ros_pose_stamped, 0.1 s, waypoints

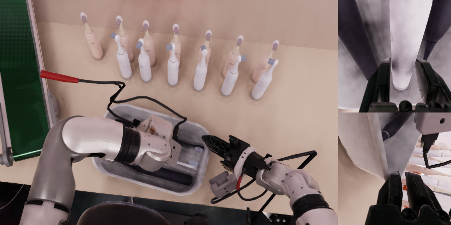R 278 -84 76, 38 85 -37, 14 34 93, 6. L 243 79 40, -2 38 -92, -99 14 8, 24. Camera 71 -41 972, 27 5 -96, 18 -98 0
right_pose: {position: {x: 0.2781, y: -0.0839, z: 0.0761}, orientation: {x: 0.168, y: 0.810, z: 0.549, w: 0.121}}
right_gripper: {position: 0.0064}
left_pose: {position: {x: 0.2431, y: 0.0793, z: 0.0396}, orientation: {x: -0.637, y: 0.746, z: 0.153, w: 0.119}}
left_gripper: {position: 0.0242}

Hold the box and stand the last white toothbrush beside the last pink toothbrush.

right_pose: {position: {x: 0.2744, y: -0.0854, z: 0.0708}, orientation: {x: 0.171, y: 0.814, z: 0.542, w: 0.114}}
right_gripper: {position: 0.0080}
left_pose: {position: {x: 0.2472, y: 0.0838, z: 0.0798}, orientation: {x: -0.685, y: 0.721, z: 0.071, w: 0.073}}
left_gripper: {position: 0.0000}
